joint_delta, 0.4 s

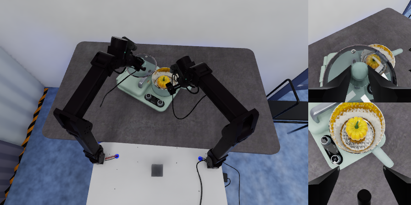R joints 30 96 92 -61 1 -2, 353 -114 201, 35 20 -92, 50 -87 0, 87. L joints -21 99 106 -48 14 10, 427 83 308, 59 -49 -64, -63 -78 1, 30. Camera -124 -12 920, 46 3 -89, 3 -100 -1

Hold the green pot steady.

R478358370506488482501 L417592615490428438470
